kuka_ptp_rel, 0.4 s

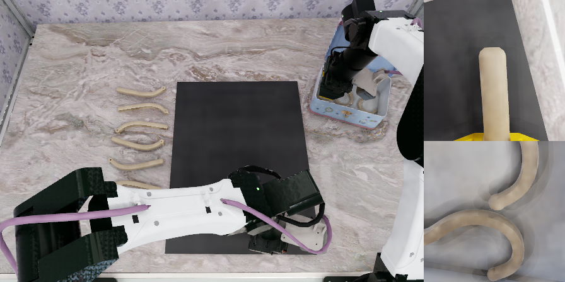R joints 1 130 105 -56 -8 107, 474 -274 43, 15 14 -98, -96 28 -10, 20. L joints -71 115 78 -34 12 32, 109 -126 39, -11 -37 -92, -96 26 1, 11. Camera 1 -1 704, 44 2 -90, 0 -100 -2

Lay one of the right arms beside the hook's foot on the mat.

R: PTP_REL {A1 -0.03, A2 0.06, A3 0.10, A4 -0.09, A5 0.04, A6 -0.03}
R: GRIP(20.5)
L: PTP_REL {A1 0.02, A2 -0.04, A3 -0.02, A4 0.02, A5 -0.08, A6 0.09}
L: GRIP(0.0)
